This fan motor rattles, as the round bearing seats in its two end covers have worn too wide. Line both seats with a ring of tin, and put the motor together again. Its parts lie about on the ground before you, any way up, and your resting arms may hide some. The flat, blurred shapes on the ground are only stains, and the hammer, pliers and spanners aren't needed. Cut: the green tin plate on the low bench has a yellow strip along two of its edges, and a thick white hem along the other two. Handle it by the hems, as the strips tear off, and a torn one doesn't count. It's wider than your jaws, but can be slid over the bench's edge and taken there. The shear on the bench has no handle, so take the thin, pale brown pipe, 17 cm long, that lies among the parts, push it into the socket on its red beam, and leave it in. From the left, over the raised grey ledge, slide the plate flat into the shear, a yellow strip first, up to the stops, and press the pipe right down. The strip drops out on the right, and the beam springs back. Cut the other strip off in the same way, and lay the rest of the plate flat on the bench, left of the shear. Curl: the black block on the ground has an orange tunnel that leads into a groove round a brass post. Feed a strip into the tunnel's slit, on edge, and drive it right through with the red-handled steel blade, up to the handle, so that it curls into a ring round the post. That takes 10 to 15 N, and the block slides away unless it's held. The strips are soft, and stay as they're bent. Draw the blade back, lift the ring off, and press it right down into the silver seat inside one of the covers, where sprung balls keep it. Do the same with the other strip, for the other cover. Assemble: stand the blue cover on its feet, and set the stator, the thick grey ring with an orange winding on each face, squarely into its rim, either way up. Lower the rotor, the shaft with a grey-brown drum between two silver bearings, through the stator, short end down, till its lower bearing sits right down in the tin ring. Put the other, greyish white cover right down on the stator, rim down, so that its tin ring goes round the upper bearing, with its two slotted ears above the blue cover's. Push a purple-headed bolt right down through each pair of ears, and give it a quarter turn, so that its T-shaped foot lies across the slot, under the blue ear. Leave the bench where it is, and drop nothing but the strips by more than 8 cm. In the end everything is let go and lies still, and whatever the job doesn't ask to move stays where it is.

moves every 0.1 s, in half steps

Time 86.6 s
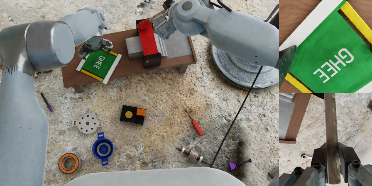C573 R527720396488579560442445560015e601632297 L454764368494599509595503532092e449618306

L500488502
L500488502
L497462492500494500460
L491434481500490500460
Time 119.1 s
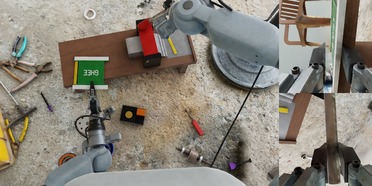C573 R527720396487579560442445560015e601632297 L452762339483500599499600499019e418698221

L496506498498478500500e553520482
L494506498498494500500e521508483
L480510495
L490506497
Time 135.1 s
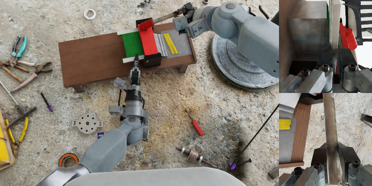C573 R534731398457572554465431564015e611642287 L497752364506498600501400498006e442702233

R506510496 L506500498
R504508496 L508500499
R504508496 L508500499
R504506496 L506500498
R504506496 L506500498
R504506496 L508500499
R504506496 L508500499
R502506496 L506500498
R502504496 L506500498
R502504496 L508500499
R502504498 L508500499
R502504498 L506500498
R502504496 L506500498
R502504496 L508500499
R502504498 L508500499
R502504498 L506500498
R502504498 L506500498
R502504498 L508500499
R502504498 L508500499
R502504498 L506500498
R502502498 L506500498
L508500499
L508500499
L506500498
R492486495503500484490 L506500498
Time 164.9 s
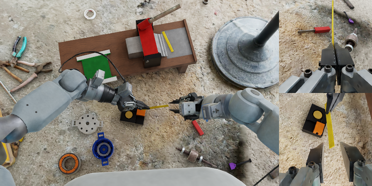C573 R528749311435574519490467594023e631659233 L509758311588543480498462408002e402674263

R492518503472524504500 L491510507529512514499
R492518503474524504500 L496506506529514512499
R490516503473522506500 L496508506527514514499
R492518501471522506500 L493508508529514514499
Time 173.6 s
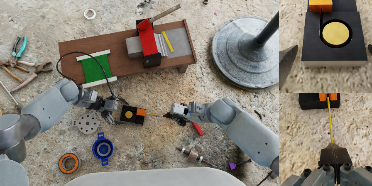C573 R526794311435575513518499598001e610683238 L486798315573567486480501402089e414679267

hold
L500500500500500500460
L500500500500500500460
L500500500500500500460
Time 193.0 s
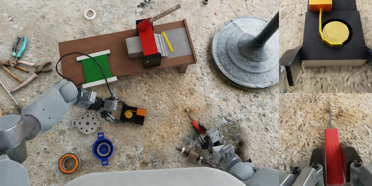C573 R561800302459556572587499549018e622673226 L486798314574565486480502402070e414680267

R502500502500500500483 L487512489
L487512489
L487512489
L487512489
L487512489
L487512489
L487512489
L487512489
L487512489
R492470501500494500490 L487512489
R482442505500486500490 L487512489
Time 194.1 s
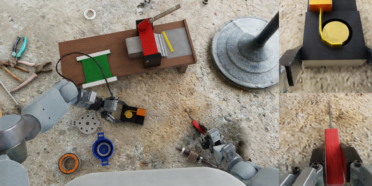C573 R561797302458557571586499552018e623671227 L486798314574565486480502402070e414680267

R463448511502474502490 L487512489
R445470512502466502490 L487512489
R449482514500464500490 L487512489
R453482517500464500490 L487512489
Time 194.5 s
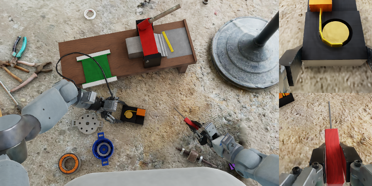C573 R551790304441556558570500571018e626667232 L486798314574565486480502402070e414680267

R455480519502466500490e497500520 L487512489
R455482517502464500490e495504520 L487512489
R455482519500466500490 L487512489
R454482523502466500490 L487512489
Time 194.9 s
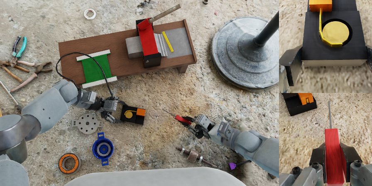C573 R541787307428556541549500587018e625668237 L486798314574565486480502402070e414680267

R471488514502480500490 L487512489
R477490512500482500490 L487512489
R472492504500476500490 L487512489
R471488516502480500490 L487512489
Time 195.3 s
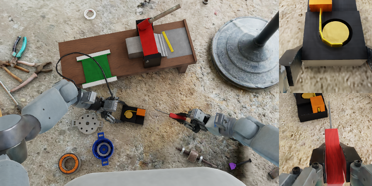C573 R536785309422556529535500594018e623669243 L486798314574565486480502402070e414680267

R483494507500488500490 L487512489
R486496503500490500490 L487512489
R484496501500488500490 L487512489
R482494505500488500490 L487512489
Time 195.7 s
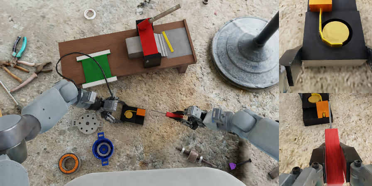C573 R532784310420556522527500596018e622669246 L486798314574565486480502402070e414680267

R486496505500490500490 L487512489
R486496503500490500490 L487512489
R486496503500490500490 L487512489
R488496503502492500490 L487512489
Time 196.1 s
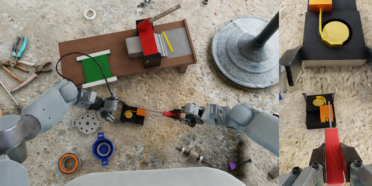C573 R530783311419556517520500598018e620670249 L486798314574565486480502402070e414680267

R492498501 L487512489
R496500498 L487512489
L487512489
L487512489
L487512489
L487512489
L487512489
L487512489
L487512489
R500520498 L487512489
R500536498500498500490 L487512489
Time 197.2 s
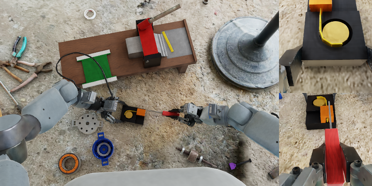C573 R529785311418555516518499598018e618671250 L486798314574565486480502402070e414680267

R504542496 L487512489
R506536498 L487512489
R506528498 L487512489
R504522496 L487512489
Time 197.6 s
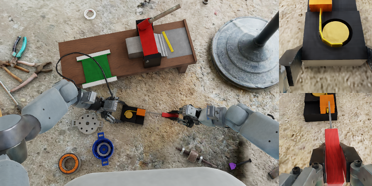C573 R529791311418555516518499598018e614675251 L486798314574565486480502402070e414680267

R504516496 L487512489
R500514496 L487512489
R496516498 L487512489
R494516498 L487512489
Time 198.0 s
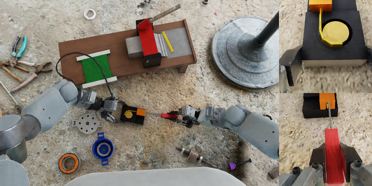C573 R528793311418555516518499598018e612677251 L486798314574565486480502402070e414680267

R494516498 L487512489
R498510498 L487512489
R502504496 L487512489
R504502498 L487512489
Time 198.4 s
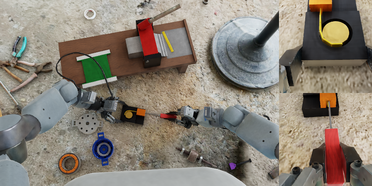C573 R528795310418555516518499598018e611678252 L486798314574565486480502402070e414680267

R502502498 L487512489
L487512489
L487512489
R502502498 L487512489
R502502498 L487512489
L487512489
L487512489
L487512489
L487512489
L487512489
R500500500 L487512489
R496500500 L487512489
R492498499 L487512489
R488496499 L487512489
R488496499 L487512489
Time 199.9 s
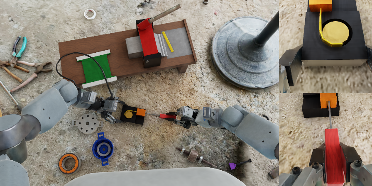C573 R527795310419556516518499598018e611678252 L486798314574565486480502402070e414680267

R486496499 L487512489
R482494501 L487512489
R478492500 L487512489
R476490500 L487512489
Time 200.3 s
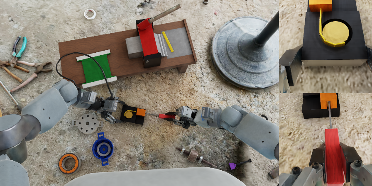C573 R526795310419556516519499598018e611678252 L486798314574565486480502402070e414680267

R474492500 L487512489
R474492502 L487512489
R472492502 L487512489
R472490502 L487512489
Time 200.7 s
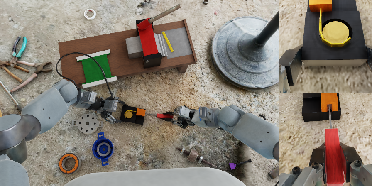C573 R524795311419557516519499598018e611678252 L486798314574565486480502402070e414680267

R476490502 L487512489
R480492501 L487512489
R482492501 L487512489
R484490501 L487512489
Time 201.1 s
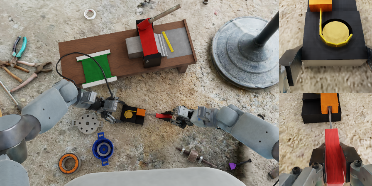C573 R523795311419557516519499598018e610679252 L486798314574565486480502402070e414680267

R484490501 L487512489
R484492501 L487512489
R484492501 L487512489
R486490501 L487512489
R486490501 L487512489
R486492501 L487512489
R486492501 L487512489
R486490501 L487512489
R486490501 L487512489
R486492501 L487512489
R486492501 L487512489
R486490501 L487512489
R486490501 L487512489
R486492501 L487512489
R486492501 L487512489
R486490501 L487512489
R486490501 L487512489
R486492501 L487512489
R486492501 L487512489
R486490499 L487512489
R486490501 L487512489
R478492502 L487512489
R469492506 L487512489
R464492505 L487512489
R466492506 L487512489
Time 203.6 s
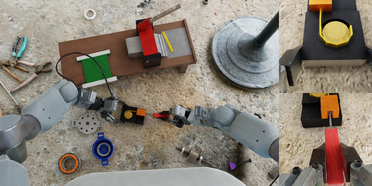C573 R519795311419557516519499598018e609679253 L486798314574565486480502402070e414680267

R466492506 L487512489
R466492506 L487512489
R466490506 L487512489
R468490506 L487512489
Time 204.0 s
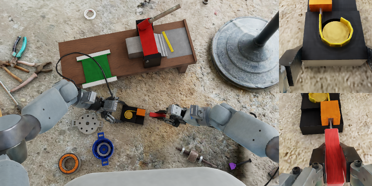C573 R516795312419557516519499598018e607680254 L486798314574565486480502402070e414680267

R466490506 L487512489
R466490506 L487512489
R472490504 L487512489
R472488504 L487512489
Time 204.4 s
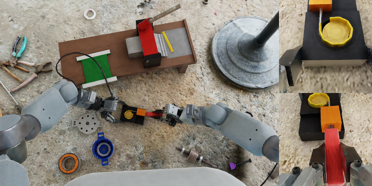C573 R512795313419557516519499598018e606681254 L486798314574565486480502402070e414680267

R472488502 L487512489
R470486504 L487512489
R468484504 L487512489
R472484502 L487512489
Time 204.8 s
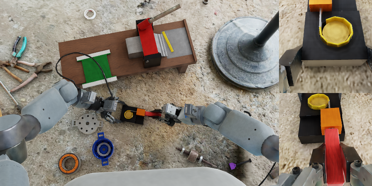C573 R511795313420557516519500598018e605681255 L486798314574565486480502402070e414680267

R474484502 L489512489
R474484502 L489512489
R474484502 L489512489
R474484502 L489512489
R474484502 L489512489
R474484502 L489512489
R474484502 L489512489
R480488501 L489512489
R486492501 L489512489
R492496501 L489512489
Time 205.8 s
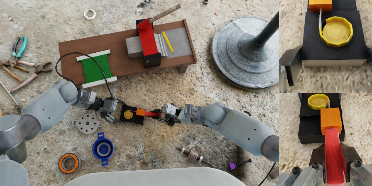C573 R511795313419557516519499598018e605682255 L486798314574565486480502402070e414680267

R498498500 L489512489
R504500500 L489512489
R508500499 L489512489
R512500499 L489512489
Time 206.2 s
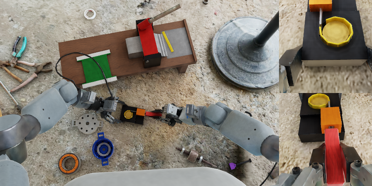C573 R512795313418556516518499598018e605682255 L486798314574565486480502402070e414680267

R514500499 L489512489
R520500497 L489512489
R522500498 L489512489
R526500496 L489512489
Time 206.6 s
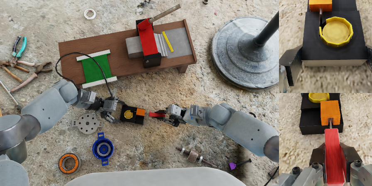C573 R516795312418556515518499598018e607681254 L486798314574565486480502402070e414680267

R524498496 L489512489
R524498498 L489512489
R524498498 L489512489
R524500498 L489512489
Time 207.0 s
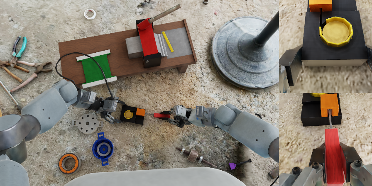C573 R521795311418556515518499598018e609680253 L486798314574565486480502402070e414680267

R526500496 L489512489
R522498498 L489512489
R520498497 L489512489
R514498499 L489512489
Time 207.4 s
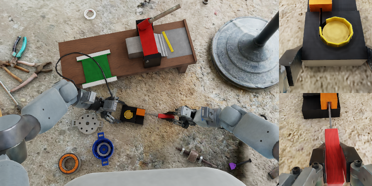C573 R526795310418556515518499598018e610679252 L486798314574565486480502402070e414680267

R514500499 L489512489
R514498499 L489512489
R516498499 L489512489
R512498499 L489512489
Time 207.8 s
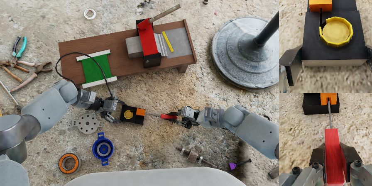C573 R528795310418556515518499598018e611678252 L486798314574565486480502402070e414680267

R504500500e499506490 L489512489
Re497506492 L489512489
L489512489
L489512489
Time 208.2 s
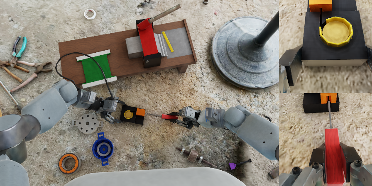C573 R529795310418556515518499598018e611679250 L486798314574565486480502402070e414680267

L489512489
L489512489
L489512489
L489512489
L489512489
R501506486 L489512489
R502512476 L489512489
R502514470 L489512489
R502512476 L489512489
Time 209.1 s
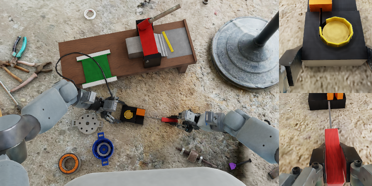C573 R529797306418555516518499598018e611679249 L486798314574565486480502402070e414680267

R501510480 L489512489
R503508484 L489512489
R503508484 L489512489
R503508484 L489512489
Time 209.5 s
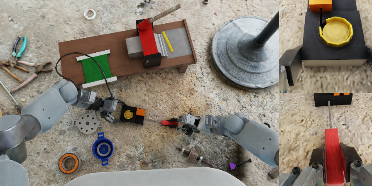C573 R529799303418555516518499598018e611680248 L486798314574565486480502402070e414680267

R501508484 L489512489
R501506488 L489512489
R502502494 L489512489
L489512489
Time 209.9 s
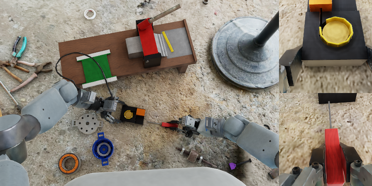C573 R529799302418555516518499598018e611680247 L486798314574565486480502402070e414680267

R500500498500498500518e499504492 L489512489
R500500498500498500518e499504492 L489512489
R500500502500500500516 L489512489
R502502500500500498505 L489512489
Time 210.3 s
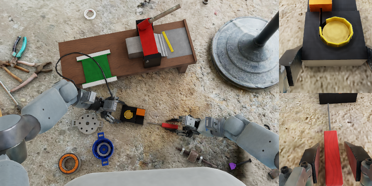C573 R529799302418556515517499598034e611680246 L486798314574565486480502402070e414680267

L489512489
L489512489
L489512489
L489512489
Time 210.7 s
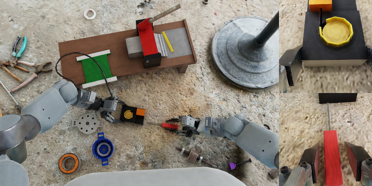C573 R529800302418556515518499598035e612680246 L486798314574565486480502402070e414680267

L489512489
L489512489
L489512489
L489512489
L489512489
L489512489
L489512489
R504470498498502500500 L494506494
R510442501498506498500 L498500498
R506438504 L500498500
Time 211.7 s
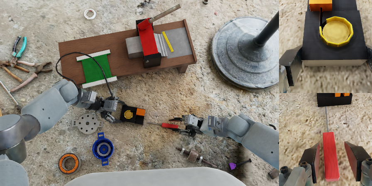C573 R532793302420558517520500598035e617675244 L486798314574566486481501402070e414680267

R510440503498510496500 L498498500500500502517
R528440504495520490500 L498498500500500502517
R524450500495516492500 L500498500500500500515
R516450499494516494500 L500498502500500500505
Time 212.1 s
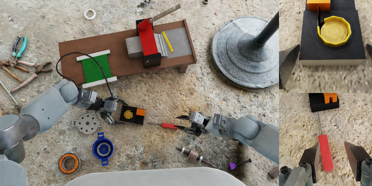C573 R538784303427564524532502595035e627664239 L485798314573567486480500402085e413679266

R528444504495520490500
R524452504497514492500 L500498504
R522446504497518492500 L500480504
R538438505493526487500 L500460504
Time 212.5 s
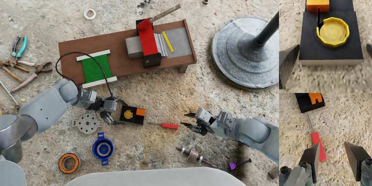C573 R546774304438571532547502588035e634653235 L485796314572567485481500402085e411678266

R542430503493524487500 L504454504
R532432502495522490500 L510460503e471490486
R520452501497514492500 L510472503e481496489
R516460501496512494500 L508478507506506500500
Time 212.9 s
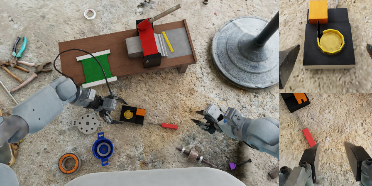C573 R554763304449578537560501580035e639641232 L485790313572568485479500402085e405675265

R522460504496514494500 L504484506510512507500
R520462503498512494500 L505484508510514507500
R514470503498510494500 L506488502508512505500
R506482500498506496500 L502494502504506504500
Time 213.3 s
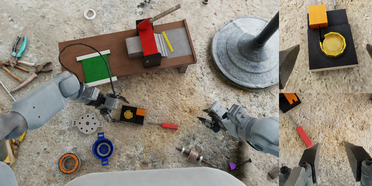C573 R558757304457581539566499575035e641635231 L486788314567572483471504405085e404673267

R500490502 L502496500507514509500
R498496502 L502496500515526515500
L510490503519530515500
L514488501517530515500
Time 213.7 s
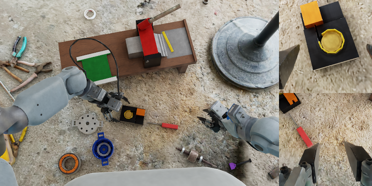C573 R558756304457581540567499575035e641634231 L485788314555581479453509412085e404670270

L510490499517530515465
L510490501517530515465
L510490499517530515474
L512490499517532515492
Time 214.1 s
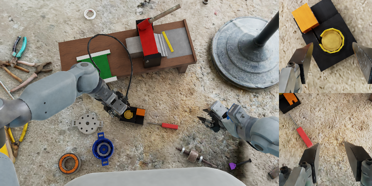C573 R558756304457581540567499574035e641634231 L486787314540589479434512426052e406666275

L512492499515532515500
L510492499515530515500
L508492499517530515500e513494515
L508492497517530515500e513494513
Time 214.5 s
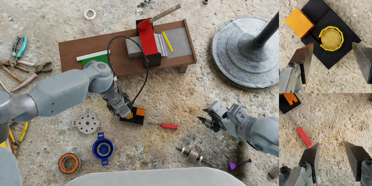C573 R558756304457581540567499574035e641634231 L487786314524596483418511444051e409664279

L514490497517530515500
L510490499517530515500
L510492497515530515500
L508494497515530517500
